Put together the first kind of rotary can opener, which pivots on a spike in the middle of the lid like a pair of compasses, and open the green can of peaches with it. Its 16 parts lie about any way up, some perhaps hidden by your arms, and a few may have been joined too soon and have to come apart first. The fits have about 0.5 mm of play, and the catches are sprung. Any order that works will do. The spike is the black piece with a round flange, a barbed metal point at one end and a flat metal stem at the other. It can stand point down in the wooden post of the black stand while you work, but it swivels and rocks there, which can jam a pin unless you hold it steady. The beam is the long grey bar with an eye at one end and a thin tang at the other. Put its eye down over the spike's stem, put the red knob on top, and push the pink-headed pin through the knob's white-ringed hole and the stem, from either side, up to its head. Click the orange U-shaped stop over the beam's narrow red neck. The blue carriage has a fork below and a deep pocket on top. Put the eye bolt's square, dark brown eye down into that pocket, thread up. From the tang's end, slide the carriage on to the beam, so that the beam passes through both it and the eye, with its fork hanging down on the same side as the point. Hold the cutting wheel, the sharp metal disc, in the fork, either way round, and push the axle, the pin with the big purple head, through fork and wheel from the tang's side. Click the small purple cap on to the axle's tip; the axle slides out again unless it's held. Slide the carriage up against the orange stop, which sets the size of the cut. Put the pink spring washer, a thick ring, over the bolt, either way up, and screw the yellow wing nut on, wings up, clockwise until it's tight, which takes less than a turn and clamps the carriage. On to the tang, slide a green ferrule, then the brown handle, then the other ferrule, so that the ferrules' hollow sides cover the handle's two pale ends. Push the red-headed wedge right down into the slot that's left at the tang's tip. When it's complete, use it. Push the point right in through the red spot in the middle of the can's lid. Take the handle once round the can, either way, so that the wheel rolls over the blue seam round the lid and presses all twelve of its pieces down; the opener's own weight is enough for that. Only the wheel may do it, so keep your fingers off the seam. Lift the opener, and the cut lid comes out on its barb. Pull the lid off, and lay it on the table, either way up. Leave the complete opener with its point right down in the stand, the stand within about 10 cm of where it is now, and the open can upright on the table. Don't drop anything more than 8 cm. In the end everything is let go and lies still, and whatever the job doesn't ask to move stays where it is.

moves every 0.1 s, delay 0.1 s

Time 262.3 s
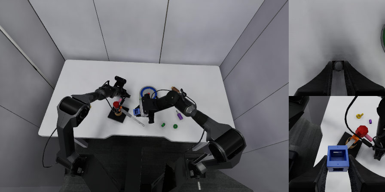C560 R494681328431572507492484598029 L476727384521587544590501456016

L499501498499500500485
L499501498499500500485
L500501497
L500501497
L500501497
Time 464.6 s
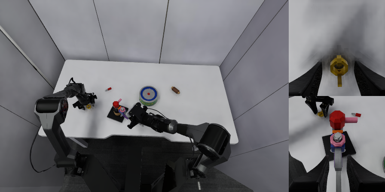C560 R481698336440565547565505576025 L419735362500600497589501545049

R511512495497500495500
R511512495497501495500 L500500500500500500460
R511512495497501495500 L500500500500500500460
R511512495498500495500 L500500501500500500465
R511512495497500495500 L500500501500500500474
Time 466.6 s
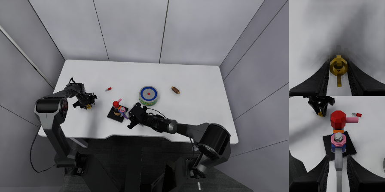C560 R481698335440565547565505576025 L419735362500600497589501545026

R511513495497500495500
R511512495497500495500
R511513494497500495500
R511513495497500495500
R511512495498500495500
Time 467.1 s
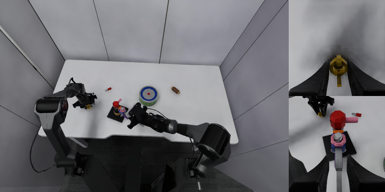C560 R481698335440565547564505576025 L419735362500600497589501545026

R511512495498500495500
R511512495498500495500
R511513495497501495500
R511513495497501495500
R511512495497501495500
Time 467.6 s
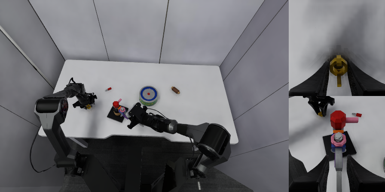C560 R481698335440565547564505576025 L419735362500600497589501545026

R511512495497500495500
R511513495497500495500
R511513495497500495500
R511512495498500495500
R511512496498501495500
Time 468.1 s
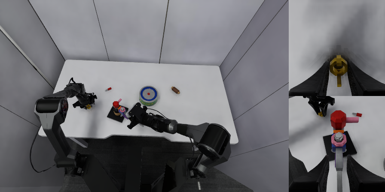C560 R481698335439565546564505576025 L419735362500600497589501545026

R511512496497501495500
R511512495497501495500
R511513495497500495500
R511513495498500495500
R522508488500500497505 L500490500
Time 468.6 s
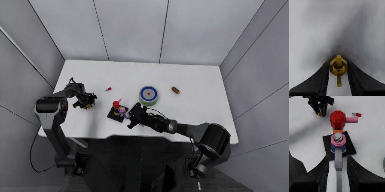C560 R481698335440565547564505576025 L419735362500600497589501545026

R532504481502500499505 L500480500
R536487476505501505500 L514466497500502501490
R533470475508502510500 L528455494501504501490
R533490478508502509500 L543445489502508501490
R534519479506502506500 L550441484503510501490
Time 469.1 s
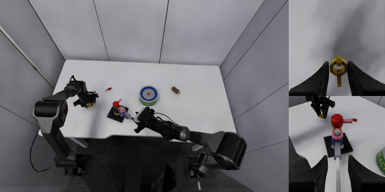C560 R490690329435555552565505576030 L424726361499600497591502542026

R533543480502500501500 L553439480504513500490
R529549479498498498500 L554440478505515500490
R519538484497498497500 L555442476506519499490
R512524489497498497500 L556444474507522498490
R508515494497499497500 L559452475508528498490
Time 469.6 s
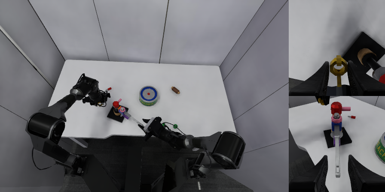C560 R499700323432548555565505576030 L447704351499600503598500521026

R508513494497499496500 L562460477508532498490
R509514494497500496500 L559477484506534500490
R509514494497500495500 L556490490504534502490
R509514494497500495500 L544503496502528505490
R509515494496500495500 L534513499500523506490
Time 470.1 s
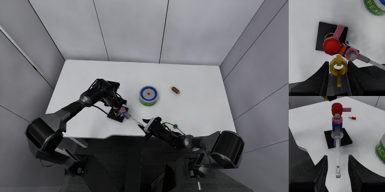C560 R498699323431547555564505577030 L470693342504599511598498482026

R509515494496500495500 L519515500498514506490
R509515494496500495500 L510513501496508506490
R509515494496500495500 L504507501497504504490
R509515494496500495500 L501501501498502502490
R509515494497500495500
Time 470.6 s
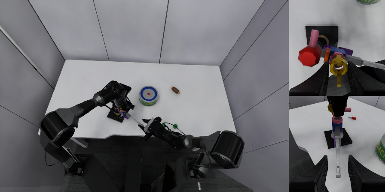C560 R498699323431547555564505577030 L478699341498600507593504463026

R509515494497500495500 L500497501
R509515494496500495500 L501498501
R509515494496500495500 L500498501
R509515494496500495500 L500498500
R509515494497500495500 L500498500
R509515494497500495500 L500498500
R509514494496500495500 L500498500
R509515494496500495500 L500498500
R509515494496500495500 L500498500
R509515494497500495500
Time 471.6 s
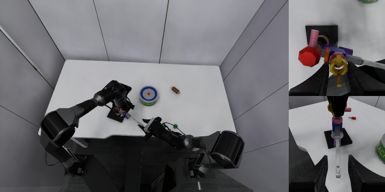C560 R498699323431547555564505577030 L478699341498600507592505462026

R509515494497500495500
R509515494496500495500
R509515494496500495500
R509515494496500495500
R509515494496500495500
R509515494497500495500
R509515494497500495500
R509515494496500495500
R509514494496500495500
R509515494496500495500
R509515494497500495500
R509515494497500495500
R509515494496500495500
R509515494496500495500
R509515494496500495500
R509514494497500495500
R509515494497500495500
R509515494496500495500
R509515494496500495500
R509515494496500495500
R509515494496500495500
R509515494497500495500
R509515494497500495500
R509515494496500495500
R509515494496500495500
R509514494496500496500
R509515494497500495500
R509515494497500495500
R509515494497500495500
R509515494496500495500
R509515494496500495500
R509514494497500495500
R509515494497500495500
R509515495496500495500
R509515494496500495500
R509515494496500495500
R509515494497500495500
R509515494497500495500
R509514494497500495500
R509515494497500495500
R509515494496500495500
R509515494497500495500
R509514494497500495500
R509515494496500495500
R509515494496499495500
R509515494496499495500
R508514494497499496500
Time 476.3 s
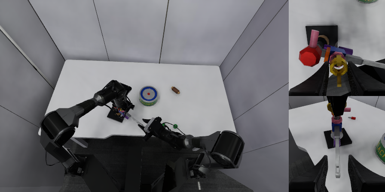C560 R499699323431547555564505576030 L478699341498600507592505462027

R506512495498500497500
R505511496498500498500
R506511496498500497500
R507512495497500496500
R508513495497500496500
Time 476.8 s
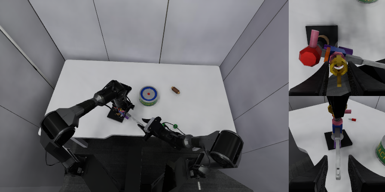C560 R498699323430546555564505577030 L478699341498600507592505462027

R508513495497500496500
R507513495497500496500
R507513495497500496500
R507513495496500496500
R508513495497500496500
R507513495497500496500
R507513495497500496500
R507513495497500496500
R508513495497500496500
R507512495497500496500
R507512495496500496500
R507513495496500496500
R508513495497500496500
R507512495497500496500
R507512495497500496500
R507513495497500496500
R507512495497500496500
R507512495497500496500
R507513495497500496500
R508513495497500496500
R508512495497500496500
R508512495497500496500
R507513495497500496500
R508519495497500497500
R508526494498500497500
R508529494498500497500
R508529495498500497500
R504524498498500497500
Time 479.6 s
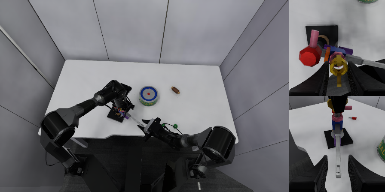C560 R498702323430545555564505577030 L478699341498600507592505462027

R502520499498500496500
R501517499498500496500
R502513499498500496500
R501512499498500497500
R501512499498500497500
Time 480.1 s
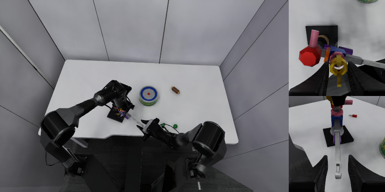C560 R497707324430545556564505577030 L478699341498600507592505462027

R500513500498500497500
R500512500498500497500
R502511498498500496500
R504510497498500496500
R505511496498500496500
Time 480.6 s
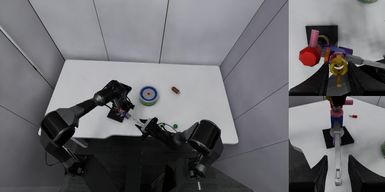C560 R494707326430544556564505576030 L478699341498600507592505462027

R506511496497499496500
R506511495497499496500
R506511496497500496500
R506511495497500496500
R506511495497500496500
R506511496497500496500
R506511496497500496500
R506511495497500496500
R507511495497500496500
R507511495497500496500
R507511495497500496500
R507511495497500496500
R507511496497500496500
R507511495497500496500
R506511495497500496500
R506511496497500496500
R506511496497500496500
R507511496497499496500
R507511496497500496500
R506511495497500496500
R506511495497500496500
R506511496497500496500
R506510496497500496500
R506510496497500496500
R506510496497500496500
R506509496498500497500
R505509497498500497500
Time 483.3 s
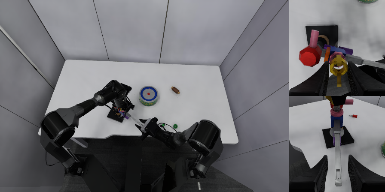C560 R494708326430545556564505576030 L478699341498600507592505462027

R505508497498500497500
R505508496498500497500
R505508497498500497500
R505508497498500497500
R505508496498499497500
R505508496498500497500
R505508497498500497500
R505508496498500497500
R505508496498500497500
R505508497498500497500
R505508497498499497500
R505508496498499497500
R505508496498500497500
R505508496498500497500
R505508497498500497500
R505508497498500497500
R505508497498500497500
R505508497498500497500
R505508497498500497500
R505508497498500497500
R505508497498500497500
R505508497498500497500
R505506497498500497500
R504505498498500497500
R503503498
R502501498
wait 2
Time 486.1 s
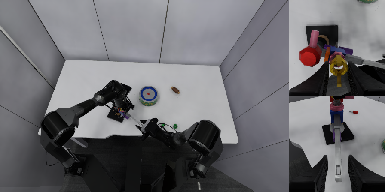C560 R495710325432548555564505576030 L478699341498600507592505462027

R501498499
hold
hold
hold
R501500500500500500470
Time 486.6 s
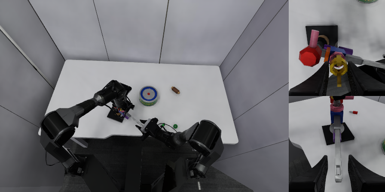C560 R495709325432548555564505576030 L478699341498600507592505462027

R501500500500500500470
R501500500500500500484
R501500499500499500491
R501500499500500500491
R501500499500500500491
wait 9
R500501500 L499501500501500499490
R499501501 L498502500502500498490
L498502499
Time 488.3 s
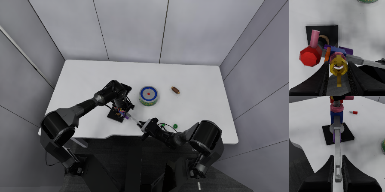C560 R495709325432548555564505576009 L478699341498600507592505462027

hold
hold
L500498500
L500498500
hold
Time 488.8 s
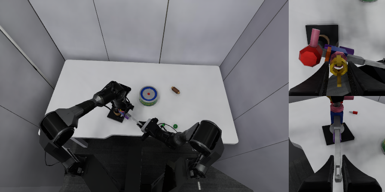C560 R495709325432548555564505576009 L478700341498600507592504462027

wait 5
L500501500499500501490
L500503500
L499504500498500502490
L499506500497500503490
L499507500496500503490
L500508501496500503490
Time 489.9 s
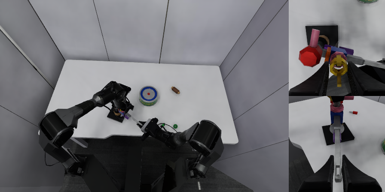C560 R495709325432548555564505576009 L478700341499600507592504462027

L500506500497501503490
L500504500497501502490
L500504499497500502490
L500504499498500502490
L500504499
